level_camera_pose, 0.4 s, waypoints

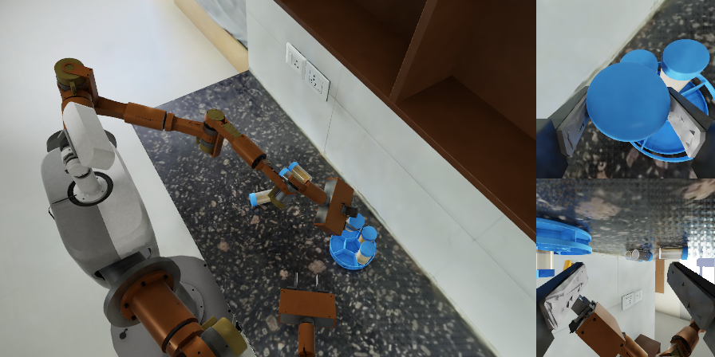R 124 1103 352, 10 40 91, -99 1 10, 58. L 282 1045 520, 71 70 -9, -33 22 -92, 47. Camera 1185, 0 84 55, 100 0 0
R531776338510540591401501510058 L570761380571570491467522408047

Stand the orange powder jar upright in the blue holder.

R531776338510540591401501510057 L571766379571570491467522408001
